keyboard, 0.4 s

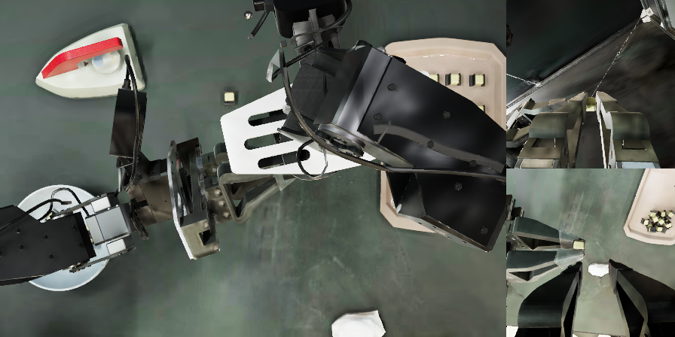R 58 592 61, 0 100 0, 98 0 22, 29. L 37 643 49, 93 -13 33, -9 83 55, 17. Camera 861, 0 100 7, 100 0 0

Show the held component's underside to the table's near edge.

L> d4 r2 w9 i29 q1 j3 x15
